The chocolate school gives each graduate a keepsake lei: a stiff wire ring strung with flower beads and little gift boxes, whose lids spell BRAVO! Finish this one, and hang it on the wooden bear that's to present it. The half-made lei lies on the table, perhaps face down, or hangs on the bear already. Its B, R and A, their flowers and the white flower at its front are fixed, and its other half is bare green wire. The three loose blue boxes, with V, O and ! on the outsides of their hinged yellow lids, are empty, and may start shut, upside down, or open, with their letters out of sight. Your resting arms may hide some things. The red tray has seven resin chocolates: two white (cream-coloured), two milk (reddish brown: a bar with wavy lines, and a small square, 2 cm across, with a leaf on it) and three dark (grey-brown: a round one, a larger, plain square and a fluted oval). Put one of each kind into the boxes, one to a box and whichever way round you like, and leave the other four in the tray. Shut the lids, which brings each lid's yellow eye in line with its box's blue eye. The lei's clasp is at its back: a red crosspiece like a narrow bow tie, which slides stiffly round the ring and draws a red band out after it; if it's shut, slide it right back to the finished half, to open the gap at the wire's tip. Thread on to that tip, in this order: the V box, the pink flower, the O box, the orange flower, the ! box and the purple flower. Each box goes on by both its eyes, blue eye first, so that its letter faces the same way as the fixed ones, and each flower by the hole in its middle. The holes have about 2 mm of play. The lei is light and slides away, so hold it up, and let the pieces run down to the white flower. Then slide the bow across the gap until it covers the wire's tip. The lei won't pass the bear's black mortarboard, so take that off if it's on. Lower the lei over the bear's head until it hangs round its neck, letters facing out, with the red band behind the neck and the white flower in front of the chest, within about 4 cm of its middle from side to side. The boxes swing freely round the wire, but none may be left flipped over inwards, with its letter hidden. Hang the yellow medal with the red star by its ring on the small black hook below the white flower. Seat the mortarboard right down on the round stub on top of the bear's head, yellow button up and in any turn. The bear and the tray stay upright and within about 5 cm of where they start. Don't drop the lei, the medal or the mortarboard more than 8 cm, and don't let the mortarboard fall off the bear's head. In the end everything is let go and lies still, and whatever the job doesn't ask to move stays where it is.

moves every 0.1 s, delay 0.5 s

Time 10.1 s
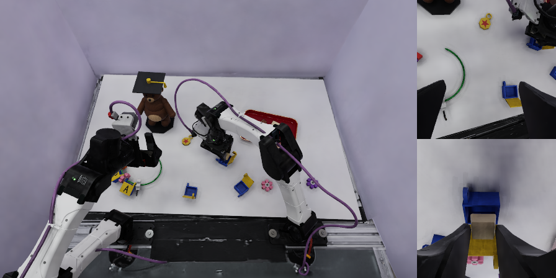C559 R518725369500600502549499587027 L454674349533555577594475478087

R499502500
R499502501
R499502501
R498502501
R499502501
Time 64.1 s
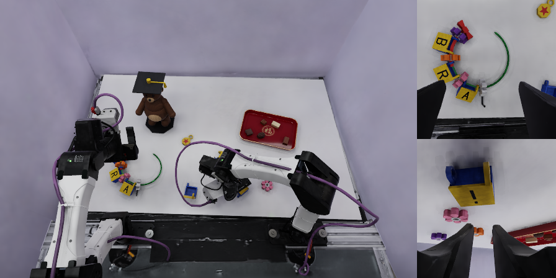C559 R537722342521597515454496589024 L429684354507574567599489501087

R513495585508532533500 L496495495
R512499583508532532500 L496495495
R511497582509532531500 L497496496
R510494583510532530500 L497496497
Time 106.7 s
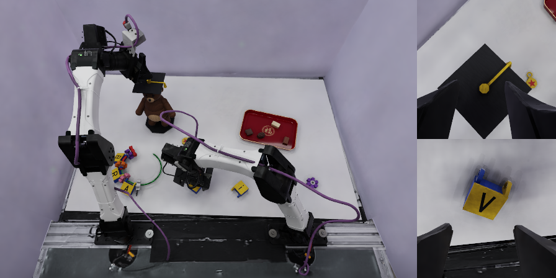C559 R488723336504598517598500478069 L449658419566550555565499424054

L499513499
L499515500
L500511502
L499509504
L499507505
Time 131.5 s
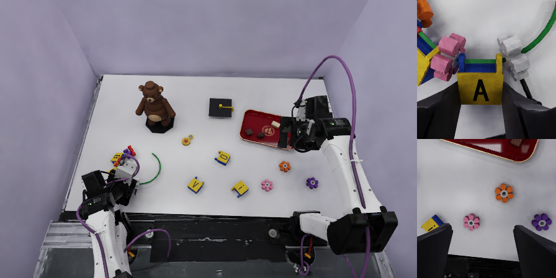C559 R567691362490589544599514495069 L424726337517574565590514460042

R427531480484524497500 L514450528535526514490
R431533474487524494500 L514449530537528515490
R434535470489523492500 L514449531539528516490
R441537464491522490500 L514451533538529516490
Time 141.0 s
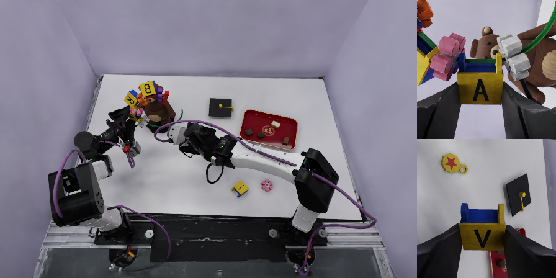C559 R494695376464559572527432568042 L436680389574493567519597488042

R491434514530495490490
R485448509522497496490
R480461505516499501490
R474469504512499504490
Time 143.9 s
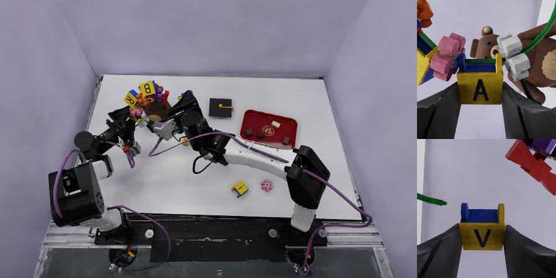C559 R484663392460518590480403510042 L436680389574493567519597488042

R500513500
R501514500
R501514500
R501514500
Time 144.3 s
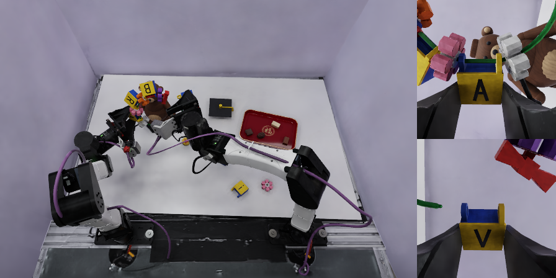C559 R484662392459516590486402511042 L436680389574493567519597488042

R501514500
R501512501
R501507500
R501502500
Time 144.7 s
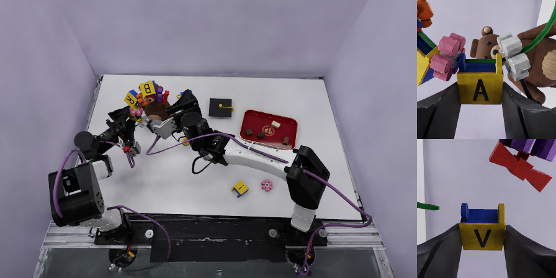C559 R483661391459515590488401511042 L436680389574493567519597488042

hold
hold
hold
hold
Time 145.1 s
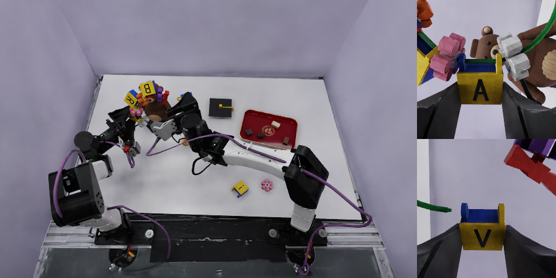C559 R483665391459517590488402513042 L436680389574493567519597488042

R501500499500500501508
R501502499
R501504499500500504500
R500504499501501506500
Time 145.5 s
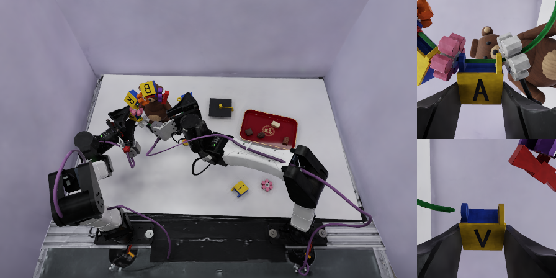C559 R484665392460517590488402513042 L436680389574493567519597488042

R500504499501501508500
R500503499501501509500
R499504499500501509500
R499505500500501509500
R499504500500501509500
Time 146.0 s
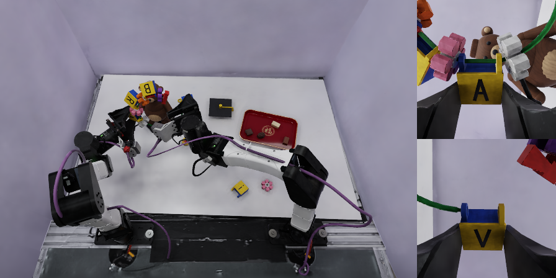C559 R484667391460517590488402513043 L436680389574493567519597488042

R499505500500501508500
R499504500500501505500
R498502501500500504500
hold
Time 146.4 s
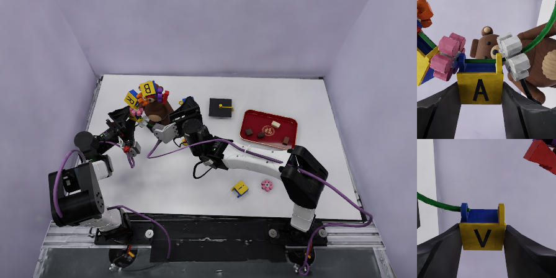C559 R484669391460514590494401513043 L436680389574493567519597488042

hold
hold
R499501501
R499502501
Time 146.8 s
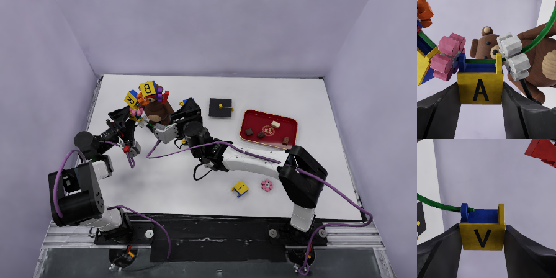C559 R484670390460512591500401513043 L436680389574493567519597488043

hold
hold
hold
hold
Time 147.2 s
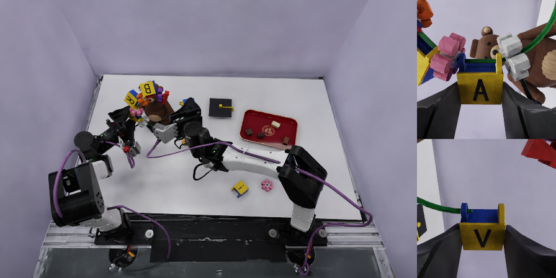C559 R484670390460511591502401513043 L436680389574493567519597488043

hold
R500503500499500501500
R500505499499500503500
R499509499498501505500
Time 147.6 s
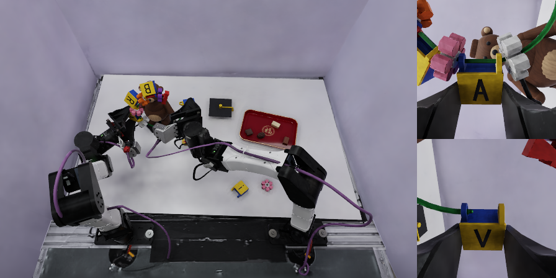C559 R484670390460511591503401513043 L436680389574493567519597488043

R499510498499501506500
R498509498499501505500
R497508497500500504500
R496506497500500504500
R496505497501500504500
R496505497501500504500
R495506496500500504500
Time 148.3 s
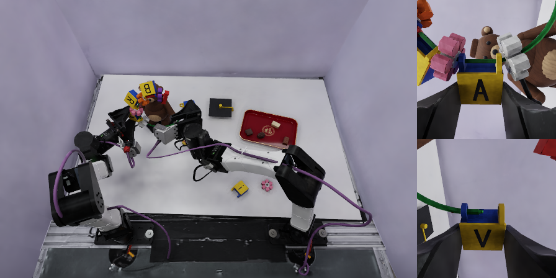C559 R484674390460511591506401515043 L436680389574493567519597488043

R495505496500501505500
R495505496500501506500
R494508495500501508500
R494509495499501509500
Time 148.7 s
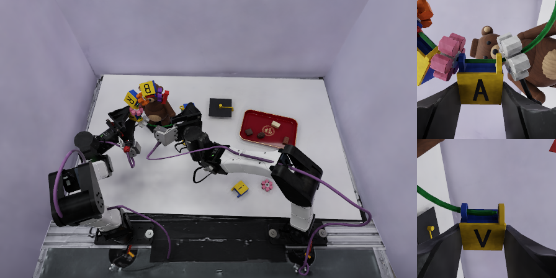C559 R484677390460510591509402515043 L436680389574493567519597488043

R494511495499501510500
R494509495499501511500
R493509494499500512500
R493509494499500512500
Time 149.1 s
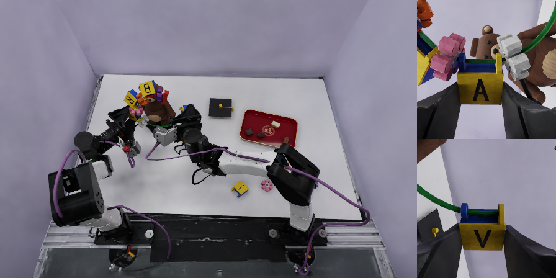C559 R483678390461507592516402514043 L436680389573493568520597489043

R493508494499500511500
R493507495499500510500
R494504495499500506500
R494502495499499504500
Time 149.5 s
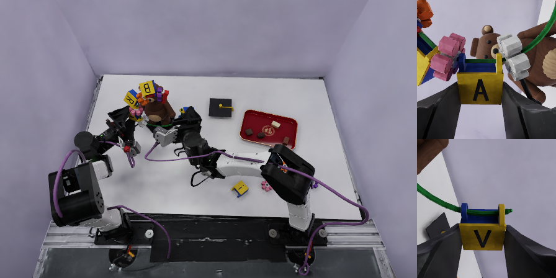C559 R483681390463504593525404514043 L435680389573493568520597489043

R495501496
R495500496
R496500496
R496499496
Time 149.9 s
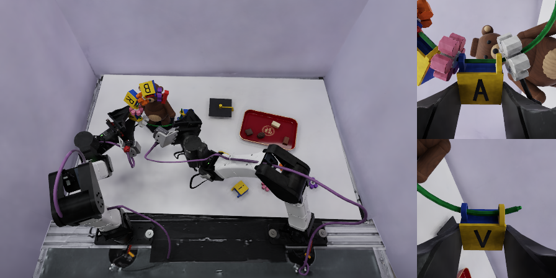C559 R482683389464501593535407515043 L435680389573493568519597489043

R496500496
R496499497
R496499497
R496499497
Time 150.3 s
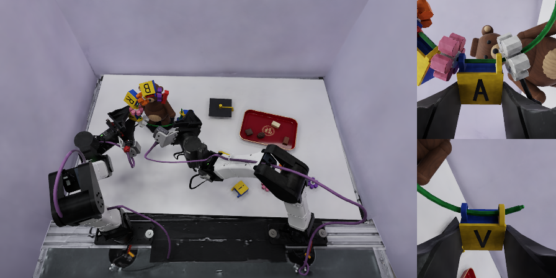C559 R482684389464501593537409515043 L435680389573493568519597489043

R496499497
R496499498
R496499498
R496499498
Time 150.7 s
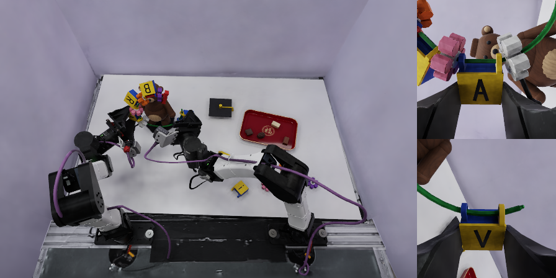C559 R482684389464501593538409515043 L436680389573493567519597489043

R496499498
R496499498
R496500498
R497499499
R497499499
R497499499
R497499499
R497499499
R497499499
R497499499
R497499499
R497499499
R497499499
R497500499500499500490
R497501499
R497502499500499501514
R496502499500499502514
R496503499500500503512
R510503508500507503500 L498499501
R514501512500508503500
R515500512500508504500
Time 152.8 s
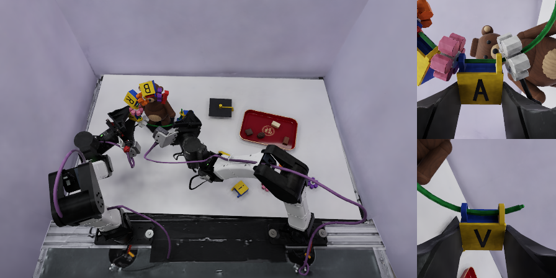C559 R481684389464501593538409515043 L436680389573493568519597489043

R517498510500508504500
R517498507500508504500
R520499501501508503500
R523499494501508503500
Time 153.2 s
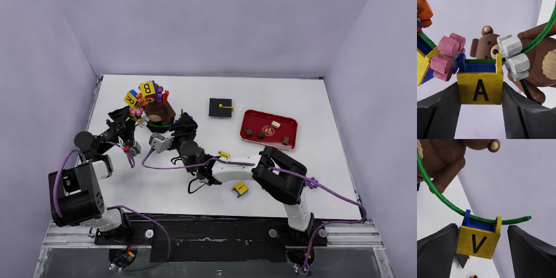C559 R476685385457501590536409518056 L436680389573493568519597488043

R528499483501508502500
R533497477500509502500
R547493474500514507500 L497499502
R559489475500520513500 L497499502
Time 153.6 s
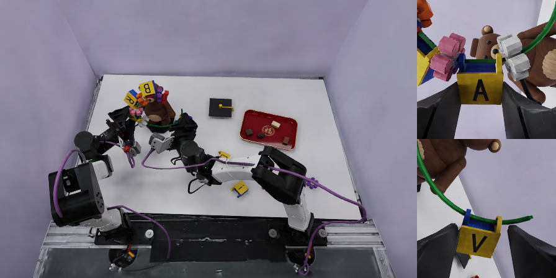C559 R476685385457501590537409519056 L436680389573493568520597488043

R577499479497529522505 L497499502
R590510482494537529505 L497499502
R602520486491543535508 L497499502
R609524487490548540505 L497499502
